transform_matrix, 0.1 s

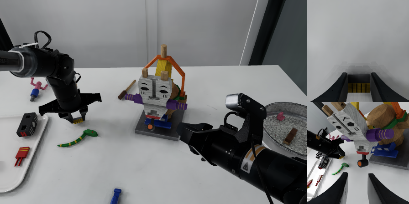R 278 -88 158, 76 56 -32, 27 -72 -64, 21. L 460 216 23, 21 7 -97, 34 -94 1, 27. Camera -2 -21 470, 76 1 -65, 0 -100 -1
right matrix: 0.590 0.267 0.762 0.278 -0.399 -0.724 0.563 -0.088 0.702 -0.637 -0.320 0.158; gripper: 0.021
left matrix: 0.914 0.345 0.215 0.460 0.338 -0.939 0.070 0.216 0.226 0.008 -0.974 0.023; gripper: 0.027

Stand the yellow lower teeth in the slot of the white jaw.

right matrix: 0.679 0.224 0.699 0.294 -0.346 -0.742 0.574 -0.053 0.647 -0.632 -0.427 0.166; gripper: 0.020
left matrix: 0.882 0.439 0.172 0.444 0.454 -0.888 -0.065 0.196 0.124 0.135 -0.983 0.052; gripper: 0.000
